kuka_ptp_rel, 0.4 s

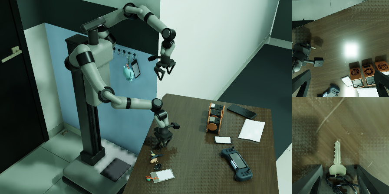R joints -39 5 -50 -65 -31 61 -68, 524 -57 12, 0 1 -100, 93 -36 0, 48. L joints -124 21 -122 -65 -8 -67 -23, 403 139 335, 2 -2 -100, 1 100 -2, 89. Camera 1193 -1201 1244, -47 68 -56, 82 57 0

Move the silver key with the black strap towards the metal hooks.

R: PTP_REL {A1 -0.20, A2 0.17, A3 0.13, A4 -0.18, A5 0.06, A6 -0.03, A7 -0.05}
R: GRIP(9.6)
